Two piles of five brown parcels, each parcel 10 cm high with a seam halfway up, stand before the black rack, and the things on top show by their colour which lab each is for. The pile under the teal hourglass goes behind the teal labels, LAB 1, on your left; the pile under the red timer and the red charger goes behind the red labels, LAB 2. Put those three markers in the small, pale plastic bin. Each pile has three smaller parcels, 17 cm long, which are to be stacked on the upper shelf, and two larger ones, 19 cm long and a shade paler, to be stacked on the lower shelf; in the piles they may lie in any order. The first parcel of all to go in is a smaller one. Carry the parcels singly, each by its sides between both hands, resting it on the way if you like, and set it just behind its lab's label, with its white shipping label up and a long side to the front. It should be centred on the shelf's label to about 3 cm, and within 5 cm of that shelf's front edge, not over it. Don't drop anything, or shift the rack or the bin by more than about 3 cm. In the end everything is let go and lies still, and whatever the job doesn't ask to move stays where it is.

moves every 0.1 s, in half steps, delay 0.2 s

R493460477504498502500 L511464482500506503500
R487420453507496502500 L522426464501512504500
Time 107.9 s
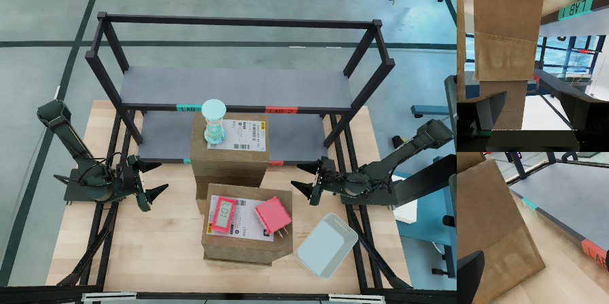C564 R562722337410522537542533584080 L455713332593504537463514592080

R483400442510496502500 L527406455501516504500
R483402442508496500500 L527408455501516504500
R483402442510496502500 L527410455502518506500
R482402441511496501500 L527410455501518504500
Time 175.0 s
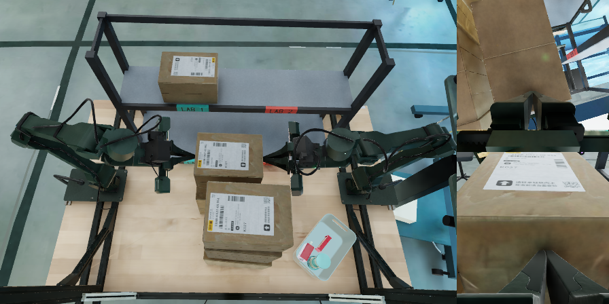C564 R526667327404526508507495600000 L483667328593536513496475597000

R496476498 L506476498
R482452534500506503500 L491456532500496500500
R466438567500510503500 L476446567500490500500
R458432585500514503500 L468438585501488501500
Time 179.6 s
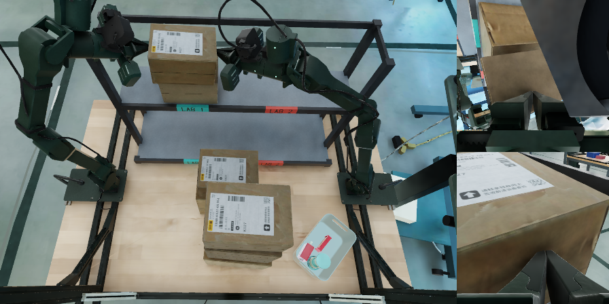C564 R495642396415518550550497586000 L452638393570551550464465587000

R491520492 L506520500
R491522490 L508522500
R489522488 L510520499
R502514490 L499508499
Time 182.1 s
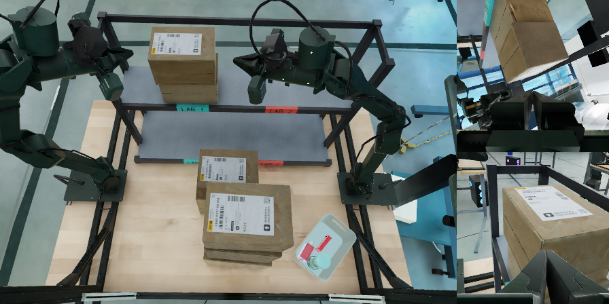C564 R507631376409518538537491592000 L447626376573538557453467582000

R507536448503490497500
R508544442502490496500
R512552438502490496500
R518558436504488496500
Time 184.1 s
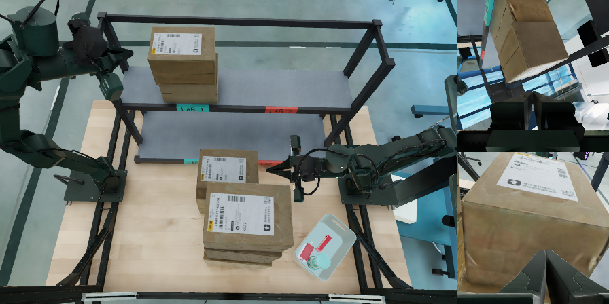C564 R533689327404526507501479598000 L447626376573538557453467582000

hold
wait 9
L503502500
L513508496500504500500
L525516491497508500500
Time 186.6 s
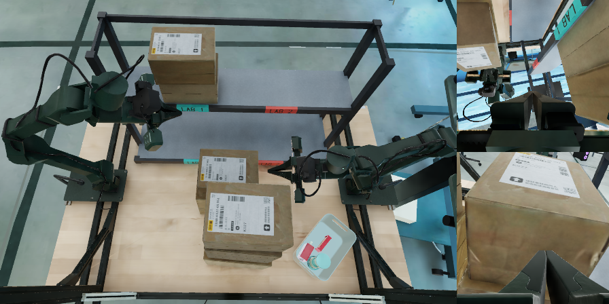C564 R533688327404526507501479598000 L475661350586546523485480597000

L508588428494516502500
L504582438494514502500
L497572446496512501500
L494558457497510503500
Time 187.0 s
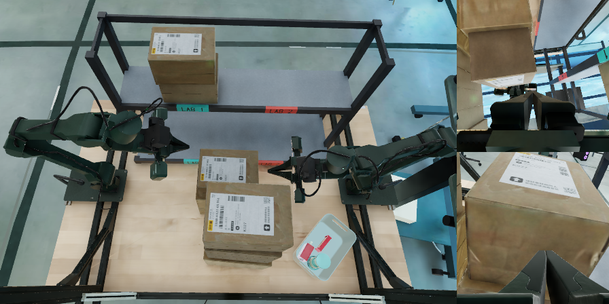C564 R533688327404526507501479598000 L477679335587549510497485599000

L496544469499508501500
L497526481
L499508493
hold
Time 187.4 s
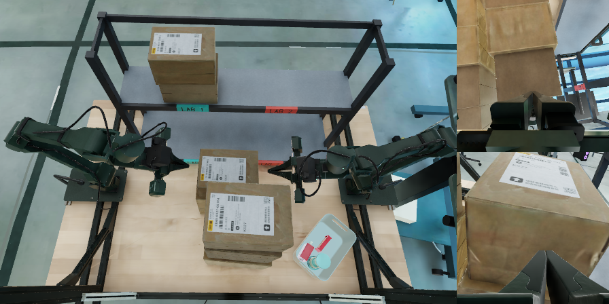C564 R533688327404526507501479598000 L476688328587550504503486599000

hold
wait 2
R489506499 L511506501
R477510502500500503500 L521510500499500499500
R473512500 L527514497499500496500
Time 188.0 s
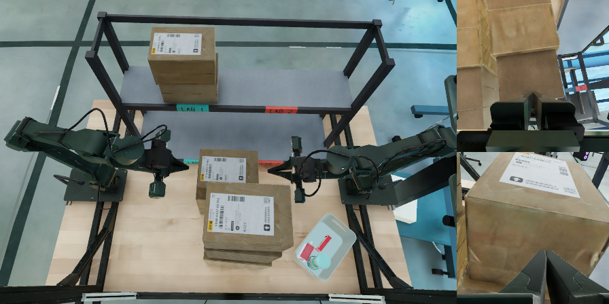C564 R533689327404526507502479598000 L477689328587549505502486599000

R472510498 L527516497
R475510499500500503500 L526516499500498497500
R477504502 L523508498
R479502503 L521502497
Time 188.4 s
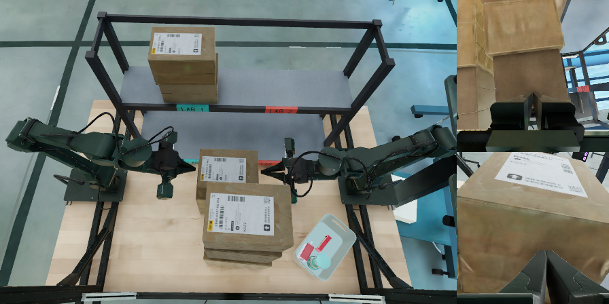C564 R527691327403524507502479598000 L482691328588547505501487599000

R487484501 L513486499
R493472501 L506474500
R485438519501500504500 L493440517499500493500
R475404535502500511500 L484412536499498490500
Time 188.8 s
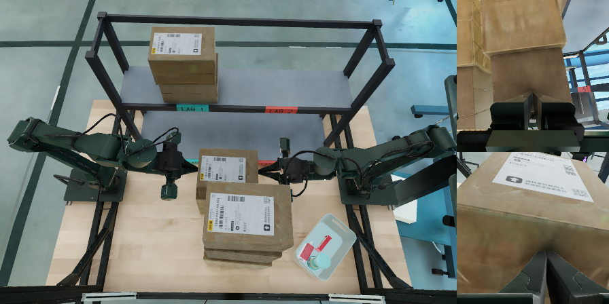C564 R525690327403525507502479598000 L483689327588548505501487599000

R468390545501500513500 L482398546499498487500
R468392545499500514500 L482396546499498487500
R466396543501500513500 L480404544501498489500
R466396543501502513500 L479398543499498487500
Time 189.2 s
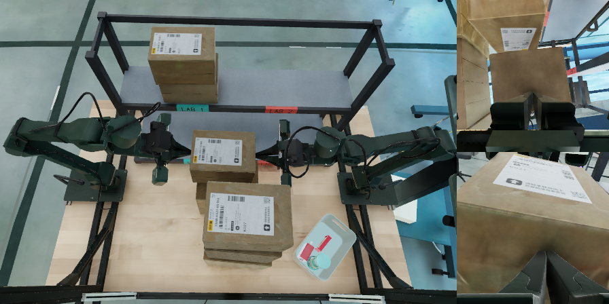C564 R521669336402516508504479598000 L479670336591540507498488599000

R466398543501502510500 L479400546499498487500
R468402545501500510500 L479398546499498487500
R468402545501500510500 L478398544499498487500
R465404545501500510500 L479400546499500487500
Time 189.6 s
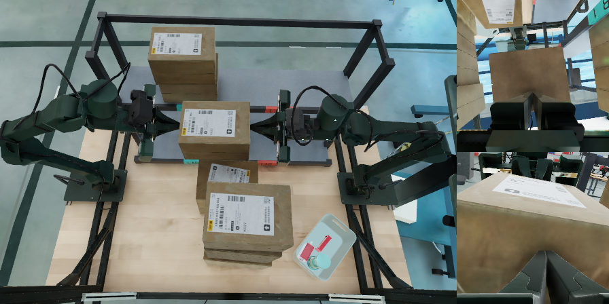C564 R516649343401508509507479598000 L474652344594532509495488599000

R465404545499500511500 L477398547499500487500
R463406546501500510500 L480400547499500487500
R474448528 L491444526499500493500
R488488508 L502486509
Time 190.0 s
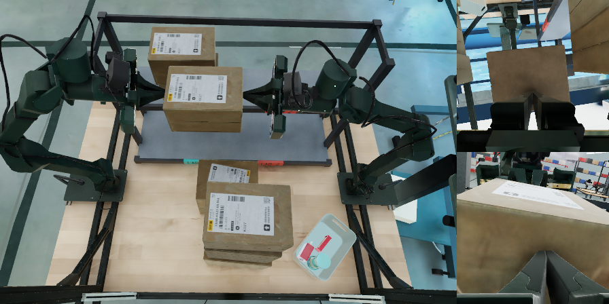C564 R509626354400498510510479597000 L468627354597521511491489599000

R490512501 L508508503
R490510498 L510508502
R490510498 L510508505
R492510497 L508506503
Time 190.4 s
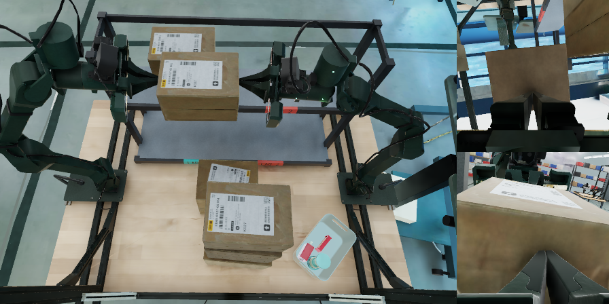C564 R508624355401498510510479597000 L467624355597520511491489599000

R493510498 L510506502
R490512498 L510506502
R489510499 L508508503
R490512501 L508508503
R485476519500502503500 L500472524499498499500
R478440538500504508500 L489434545499496493500
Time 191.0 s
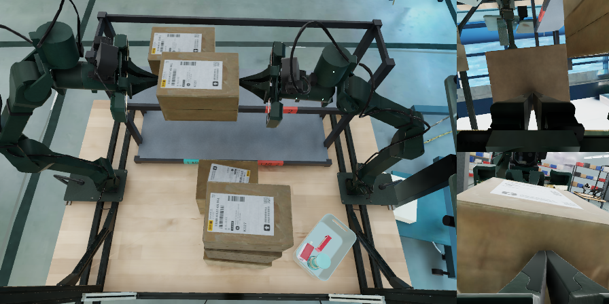C564 R508624355401498510510479597000 L467625355597520511491489599000

R477434555501502513500 L485434561499496490500
R475454562499502511500 L488450567499498490500
R477484553498502507500 L493476555499498493500
R482500534 L498496540
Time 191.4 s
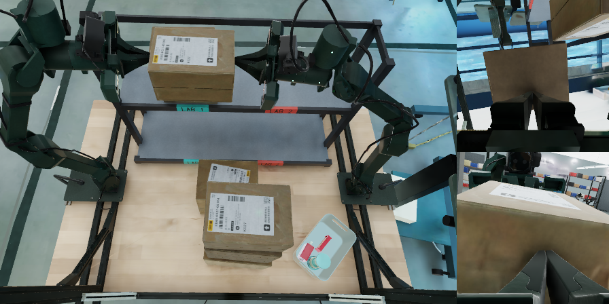C564 R504612366401490513515480597000 L463612365598513515486489598000

R483512529500500503500 L500506533
R484510527 L500506533497500500500
R481512527500500503500 L498504531
R481510527500500503500 L498504531499500499500
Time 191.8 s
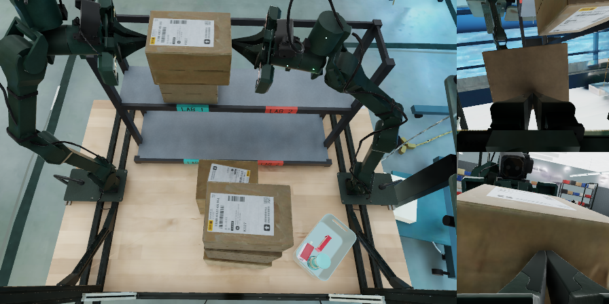C564 R503611372402487514517481597000 L462610371598511516485489598000

R483510526 L500504530
R483514523499498501500 L500506527
R483516523497498503500 L497506527499502499500
R483518526498500504500 L498508528
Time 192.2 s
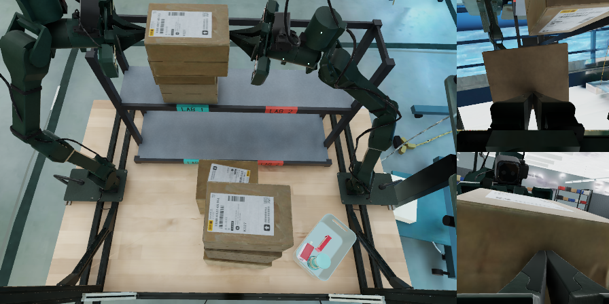C564 R502611378403484516519481596000 L461610376598510517484489598000

R481518527 L497506527500500500500
R483516529500500503500 L497506527
R483516526 L497506527501502499500
R483516523499498501500 L499506523
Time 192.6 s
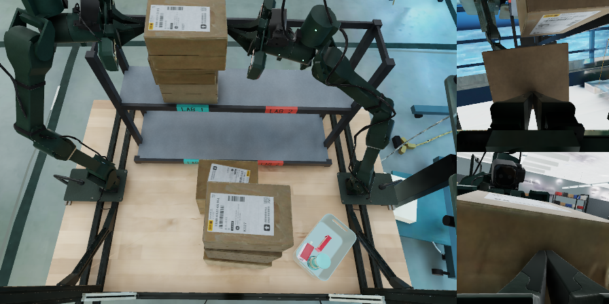C564 R501612384403480517520482596000 L460611381598509518483489598000

R483516520499498501500 L499510525
R483518523500500503500 L497510527
R482520524500500503500 L497512530
R483518526498500504500 L497512530
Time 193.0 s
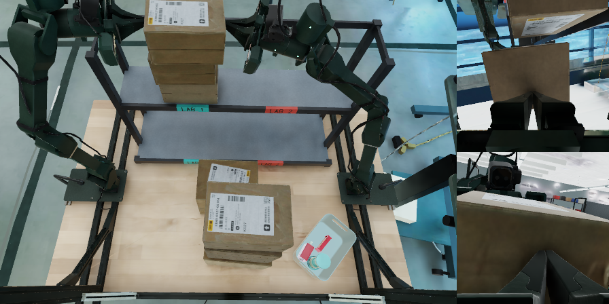C564 R499614390404478517521482596000 L458611386598508518483488598000

R483516523 L497510530
R482516522500498503500 L497510530500500500500
R483514520 L497510527
R485524510 L502516517
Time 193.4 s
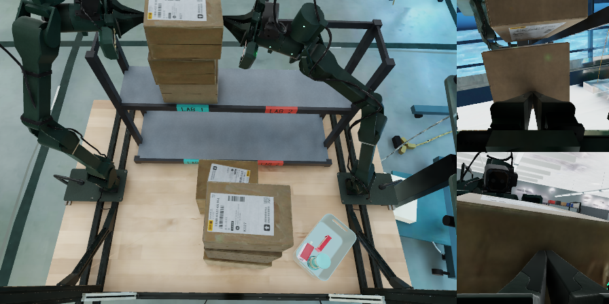C564 R498615396405474519524483596000 L457613391598509518483488598000

R490526498 L504522504
R488530492 L505524503
R487526488 L507524505
R498514491500498500500 L497510503
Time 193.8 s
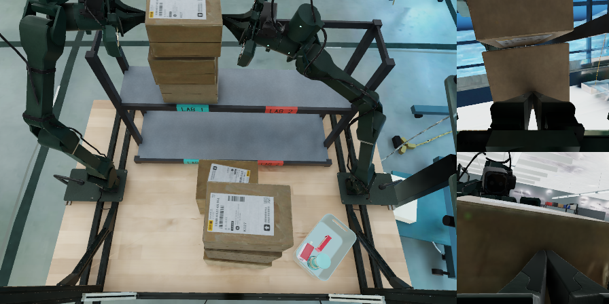C564 R498618399406473520525483595000 L457617396598509519483489598000

R509502492 L490504504
R506502492 L491502502
R510498496 L486494499
R516490497 L480484496
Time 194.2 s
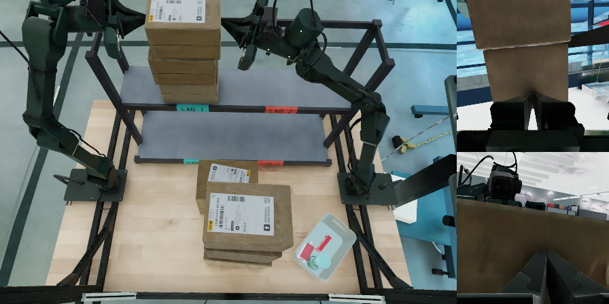C564 R498620398405473518523483596000 L456619396598510517484490598000

R514492501 L485486495
R519482483499500501500 L493480480507486499500
R522472467496500501500 L495472464516474497500
R525466459494498500500 L493464456520466495500
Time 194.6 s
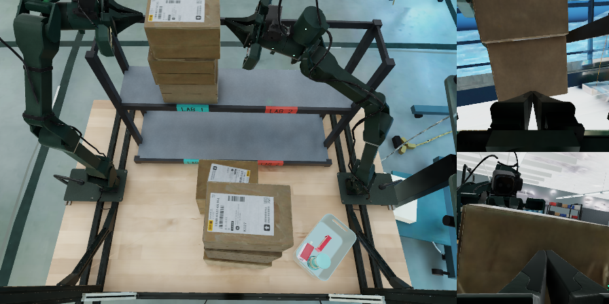C564 R501618397405474518523483596000 L453616395598509518483489598000

R527462458 L493464456520468498500
R525466459497498500500 L491466457518468500500
R527464458497498500500 L490466456518468500500
R526464460497498500500 L490464456518468500500
